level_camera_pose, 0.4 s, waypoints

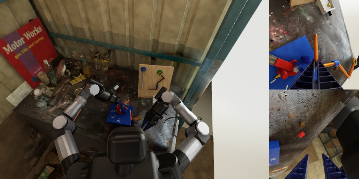R 61 924 404, -51 73 -46, 28 -36 -89, 30. L -83 905 590, 73 68 8, 61 -59 -52, 7. Camera 1040, 0 78 63, 100 0 0
R515731351449573454528464411030 L479726397573568508561441448007

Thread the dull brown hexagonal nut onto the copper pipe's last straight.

R514732347463585462546481413030 L479726397573568509561441448000
